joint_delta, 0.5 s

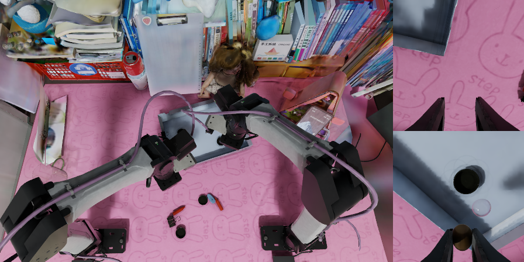R joints 30 108 80 -59 0 -35, 308 -130 81, 3 2 -100, 91 -42 2, 16. L joints -50 99 68 -61 0 8, 188 85 82, -2 2 -100, -85 -52 0, 26. Camera 48 -6 822, 37 -1 -93, -2 -100 0

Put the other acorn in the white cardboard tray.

R463628604500502454485 L378477439554499345499
